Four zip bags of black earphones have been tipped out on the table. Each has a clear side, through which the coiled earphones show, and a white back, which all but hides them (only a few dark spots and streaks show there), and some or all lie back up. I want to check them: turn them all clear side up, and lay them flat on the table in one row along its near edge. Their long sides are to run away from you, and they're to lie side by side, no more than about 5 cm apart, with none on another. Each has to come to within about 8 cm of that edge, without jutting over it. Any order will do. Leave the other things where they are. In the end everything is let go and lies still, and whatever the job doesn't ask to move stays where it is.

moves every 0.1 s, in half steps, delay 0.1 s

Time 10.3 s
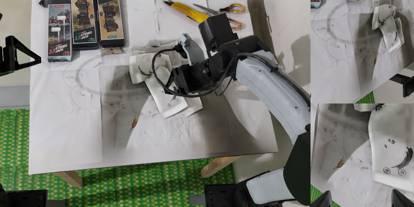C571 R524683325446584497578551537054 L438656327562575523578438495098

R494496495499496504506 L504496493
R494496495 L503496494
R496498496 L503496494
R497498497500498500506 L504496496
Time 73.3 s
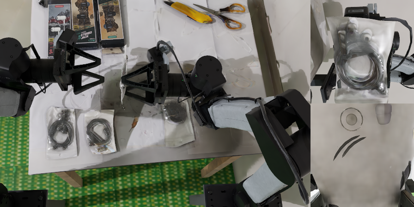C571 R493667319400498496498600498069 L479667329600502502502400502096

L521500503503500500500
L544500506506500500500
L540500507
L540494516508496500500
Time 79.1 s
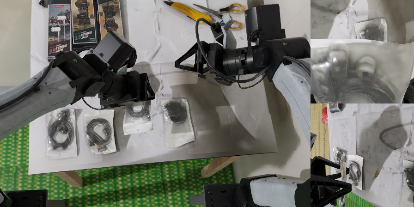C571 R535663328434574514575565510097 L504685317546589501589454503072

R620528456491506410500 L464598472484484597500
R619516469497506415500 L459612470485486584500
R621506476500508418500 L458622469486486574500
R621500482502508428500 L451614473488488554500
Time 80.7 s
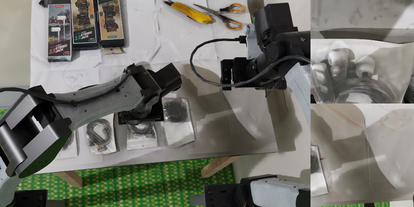C571 R564667324496599517600503505097 L502712312500600496599501511072

L493498496
L494498497
L494498497
L494492497
L496488496
L496488496
L496488496
L496488499499502501517
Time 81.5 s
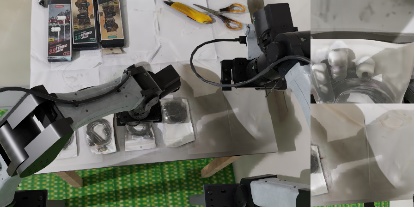C571 R564667324496599516600503505097 L501712312499600495599502511072

L499488499499502501517
L501490501500502500511
L507492504
L509492505
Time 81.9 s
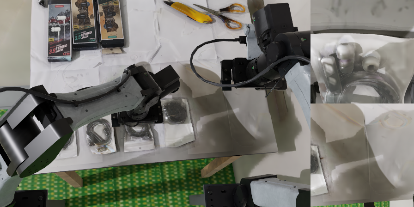C571 R564667324496599516600503505097 L500711311496600494599505511088

L512492505
L512470505
L510450507
L495420506
L476396502
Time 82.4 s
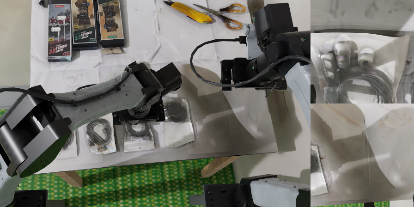C571 R564667324496599516600503505097 L501707312497600494599504511088

L442382501
L417380504
L403404505
L400434499501502501500
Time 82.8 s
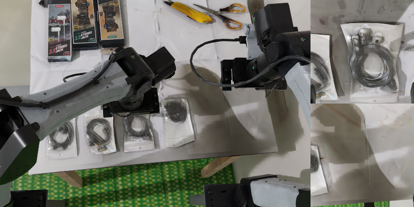C571 R564667324496599516600503505097 L492688314500600497599500512088

L405458493499506504500
L409468495502506504500
L411468502506508503500
L408466502509508503500
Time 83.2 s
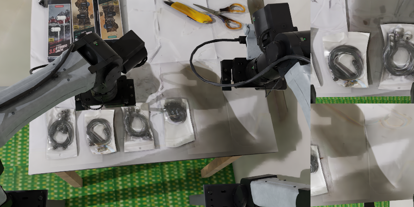C571 R564667324496599516600503505097 L478682314499600496599502512088

L408468505511508502500
L410470506511508502500
L410474506511510502500
L410478506511510502500
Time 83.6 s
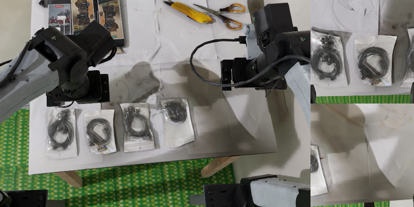C571 R564667324496599516600503505097 L464676315499600501599501511088

L407480506512510505500
L410482506512510505500
L411484507510512504500
L418486506510512504500
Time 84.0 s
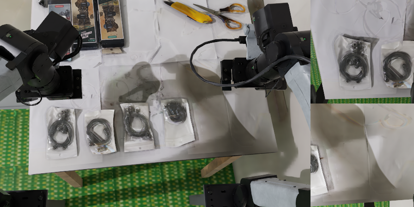C571 R564667324496599516600503505097 L449672316498600506600502510088

L428490504509512503500
L442492503509512503500
L462498503507510501500
L470500502504508501500
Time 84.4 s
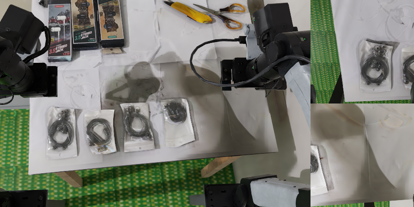C571 R564667324496599516600503505097 L438670317497599510600502507088

L475500504504506501500
L475500504504504501500
L477500504506504500500
L479500502504504498500
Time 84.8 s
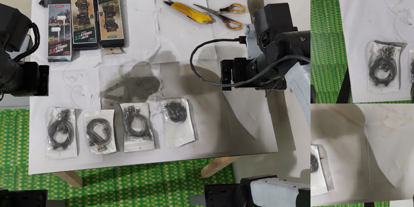C571 R564667324496599516600503505097 L435669317497599510600503506088

L480500504504504498500
L482500502
L486500500504504498500
L492500500504504498500
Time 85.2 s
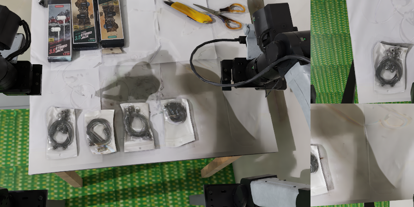C571 R564667324496599516600503505097 L431669318496599511600503505088

hold
L500504500
L501504501
L501504501
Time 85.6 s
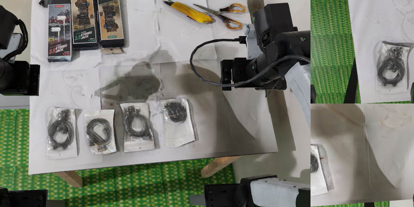C571 R564667324496599516600503505097 L431669317496599511600504504088

L502502504
L503500506
L503500506
L503500506
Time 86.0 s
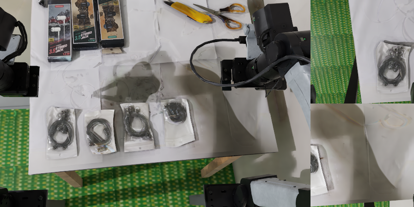C571 R564667324496599516600503505097 L431669317496599512600503504088

L503500503
hold
hold
hold
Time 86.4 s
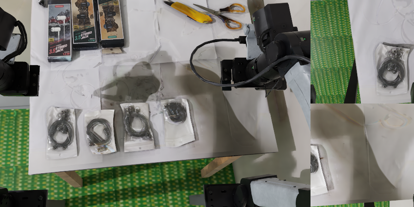C571 R564667324496599516600503505097 L431669318497599512600503504088

hold
hold
hold
hold
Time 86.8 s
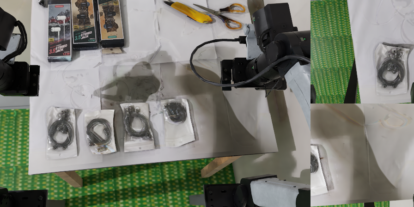C571 R564667324496599516600503505097 L431669318497599512600503504088

hold
hold
hold
hold
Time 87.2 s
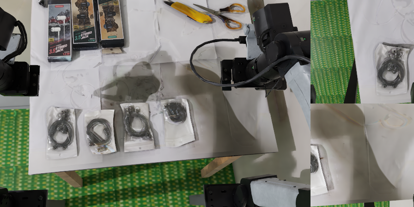C571 R564667324496599516600503505097 L431669318497599512600503504088

hold
hold
hold
hold
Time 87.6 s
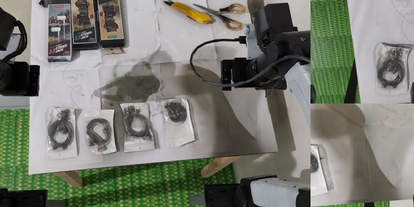C571 R564667324496599516600503505097 L431669318497599512600503504088

done
